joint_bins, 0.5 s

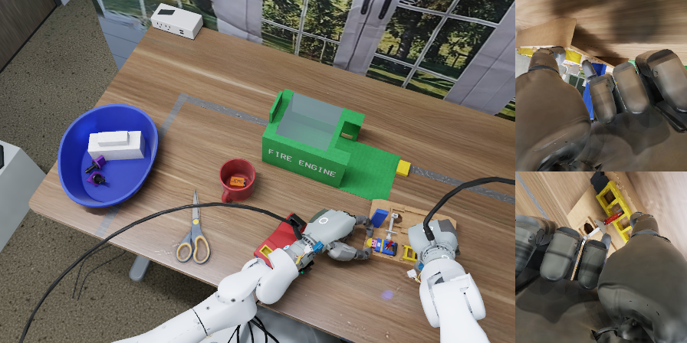R joints -38 -63 -43 -129 -61 -23 55, 503 -232 84, 8 -44 -89, -99 -12 -3, 37, tips -59 -138 234, -55 -184 235, -23 -142 136, -2 -144 133, 17 -151 126. L joints 55 15 38 -92 42 3 5, 506 -117 41, 16 -67 -72, 98 17 6, 26, tips -78 145 219, -77 179 219, -45 148 126, -24 150 123, -4 157 116. Camera 111 14 1034, 43 16 -89, 35 -94 0

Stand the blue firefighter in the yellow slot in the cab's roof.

110 124 130 124 125 114 96 79 129 126 128 128 129 128 128 128 128 128 128 128 128 128 128 128 128 128 127 128 129 127 76 128 128 128 128 128 128 128 128 128 128 128 128 128 128 128
